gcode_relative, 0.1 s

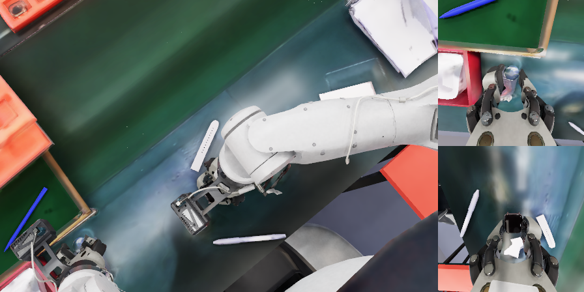R 290 -33 44, -1 35 -94, 100 -1 -1, 36. L 368 242 46, 49 4 -87, 11 -99 1, 28. Camera 230 6 909, 15 -12 -98, -62 -78 0

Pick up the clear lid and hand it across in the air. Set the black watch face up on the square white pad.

T1 G91 G1 X-1.2 Y-12.6 Z3.2 A0.0 B0.0 C-2.0 S0.0
T2 G91 G1 X0.2 Y-12.2 Z5.3 A-1.0 B-0.3 C-1.6 S0.0
